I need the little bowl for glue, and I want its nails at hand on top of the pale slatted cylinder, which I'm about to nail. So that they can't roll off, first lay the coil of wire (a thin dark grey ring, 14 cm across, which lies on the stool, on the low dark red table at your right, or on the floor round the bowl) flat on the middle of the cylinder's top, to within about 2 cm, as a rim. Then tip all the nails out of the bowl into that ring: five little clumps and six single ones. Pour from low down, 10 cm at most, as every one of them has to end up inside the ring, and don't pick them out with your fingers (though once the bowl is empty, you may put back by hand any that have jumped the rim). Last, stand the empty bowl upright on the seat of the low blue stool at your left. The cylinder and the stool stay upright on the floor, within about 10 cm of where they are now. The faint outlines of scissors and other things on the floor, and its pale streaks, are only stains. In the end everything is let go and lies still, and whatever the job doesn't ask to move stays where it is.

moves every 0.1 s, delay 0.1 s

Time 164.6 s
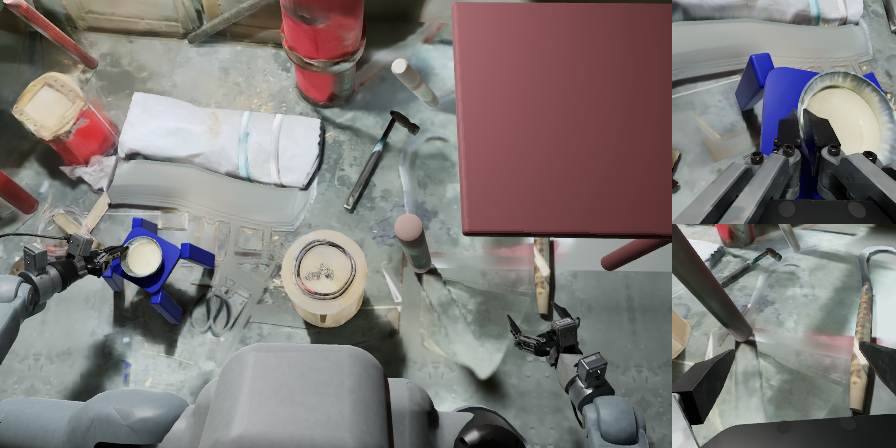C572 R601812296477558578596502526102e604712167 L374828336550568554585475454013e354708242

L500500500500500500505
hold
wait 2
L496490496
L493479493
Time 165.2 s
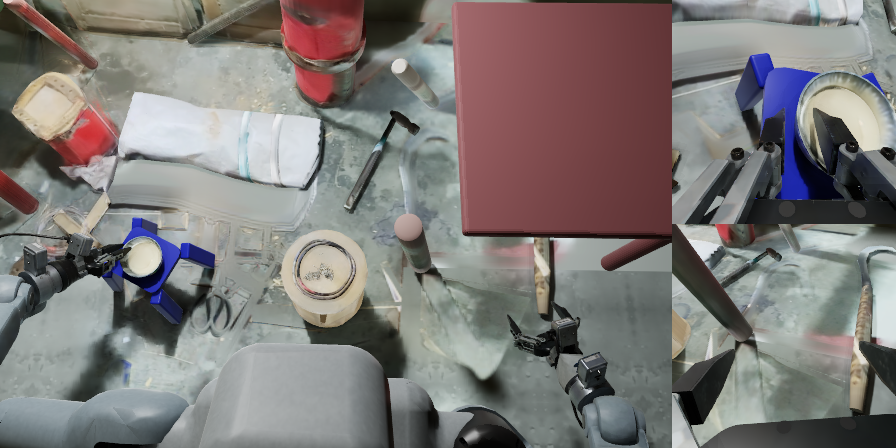C572 R601812296477558578596502526102e604712167 L374827336550568554585474454024e354706241

L491469490
L493464488
L494468489
L495474490
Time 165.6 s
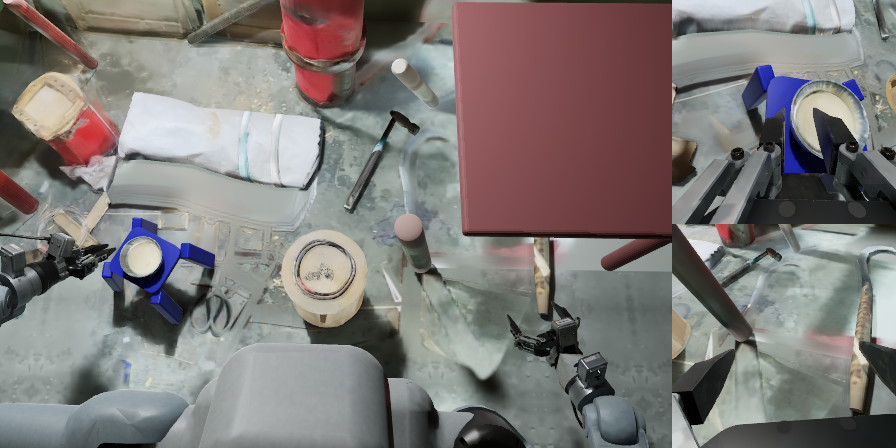C572 R601812296477558578596502526102e604712167 L368813332549568554585475454024e353695238

L500488493
L501497497
L504501498
L503501498
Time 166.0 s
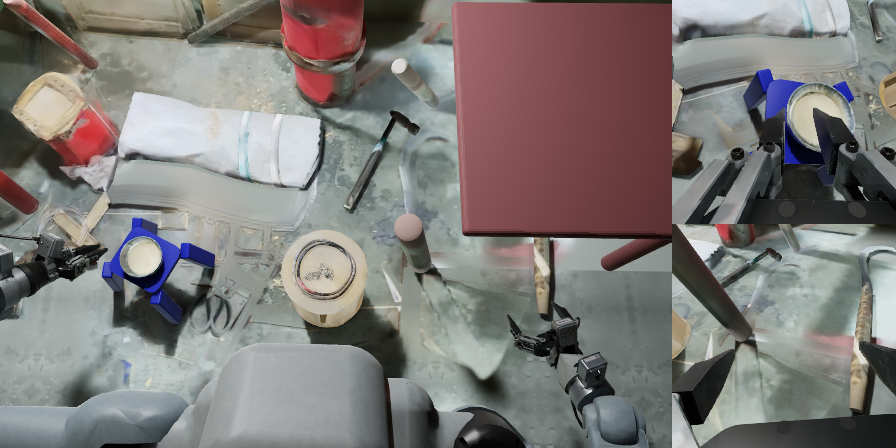C572 R601812296477558578596502526102e604712167 L368809330549568554585475454024e353690237

L502501498
L502501499
L501501499
hold
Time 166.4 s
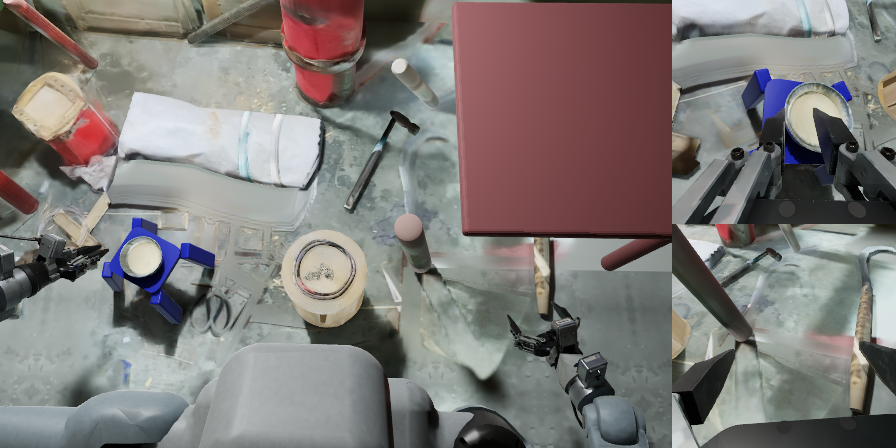C572 R601812296477558578596502526102e604712167 L369810330550568554585475454024e353690237

hold
hold
hold
hold
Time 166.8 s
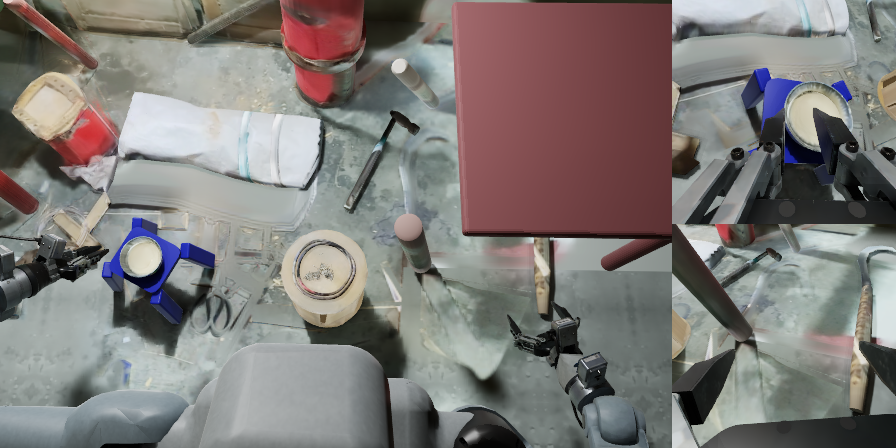C572 R601812296477558578596502526102e604712167 L369810330550568554585475454024e353690237

hold
hold
hold
hold
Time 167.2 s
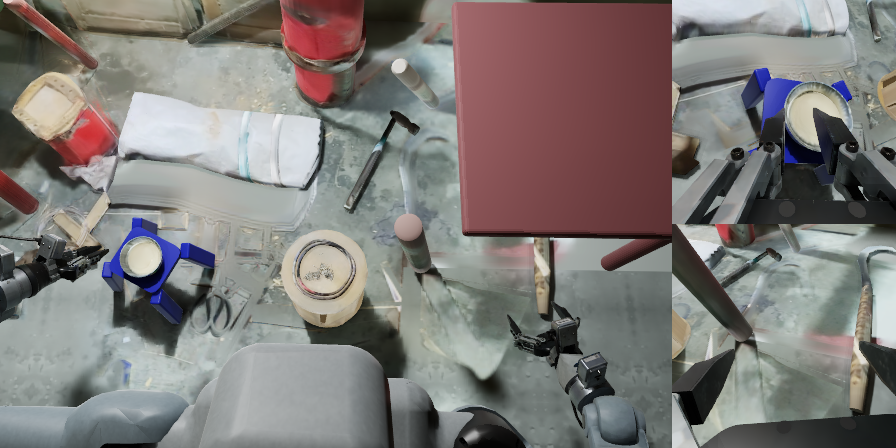C572 R601812296477558578596502526102e604712167 L369810330550568554585475454024e353690237

hold
hold
hold
hold
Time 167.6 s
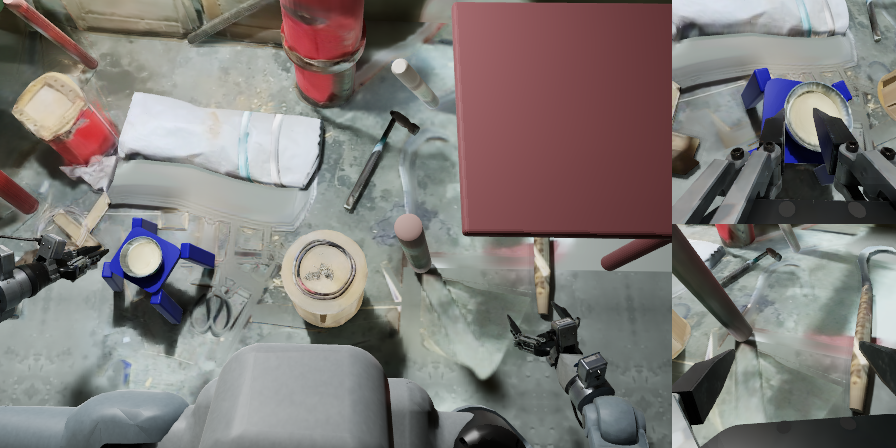C572 R601812296477558578596502526102e604712167 L369810330550568554585475454024e353690237

done
